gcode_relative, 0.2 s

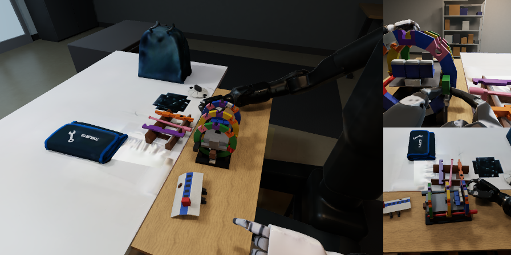R 502 -41 81, -10 99 0, 99 10 1, 8, tips 9 96 175, 10 126 185, -6 89 119, -24 94 123, -44 99 121. L 298 366 146, 79 -36 -50, 61 39 69, 37, tips -14 98 176, -12 157 180, 3 103 116, 23 104 115, 41 111 118. Camera 312 608 570, 28 -72 -63, -93 -36 0

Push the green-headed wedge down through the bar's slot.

T1 G91 G1 X0.0 Y0.4 Z-1.4 A-0.1 B-0.1 C0.1 S0.0
T2 G91 G1 X0.0 Y0.0 Z0.0 A0.0 B0.0 C0.0 S41.3
